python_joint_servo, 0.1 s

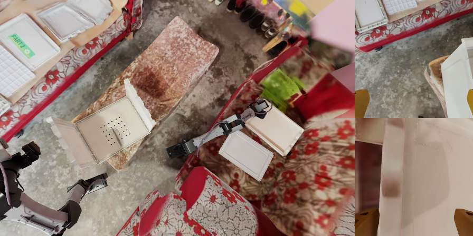R joints -83 163 136 -20 16 -37, 35 -989 -28, -20 -69 -70, -72 -37 58, 71. L joints 22 75 112 -88 9 10, 253 381 393, 65 9 -75, 14 -99 0, 94. Camera 78 -73 1180, 11 -23 -97, -36 -91 18
right.servo_j([-1.450, 2.849, 2.375, -0.342, 0.287, -0.653])
right.gripper.move(0.071)
left.servo_j([0.377, 1.308, 1.961, -1.528, 0.162, 0.180])
left.gripper.move(0.094)

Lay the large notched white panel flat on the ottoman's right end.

right.servo_j([-1.485, 2.867, 2.415, -0.345, 0.305, -0.719])
right.gripper.move(0.070)
